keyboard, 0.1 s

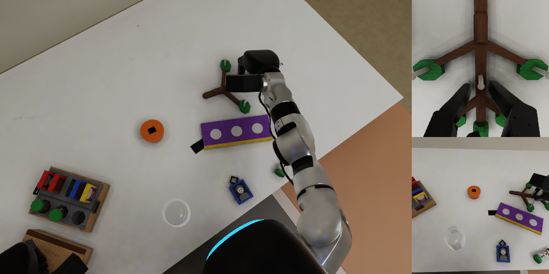R 111 757 436, -8 100 -3, -35 0 94, 27, tips -4 80 145, 2 124 143, -47 55 75. L -388 709 -77, -7 97 -22, -44 16 88, 18, tips 11 88 133, 12 125 132, 55 59 66. Camera 765, -1 95 32, 100 1 0

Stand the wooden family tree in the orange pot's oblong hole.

R> f1 x15 thumb 0 1 0 L> z17
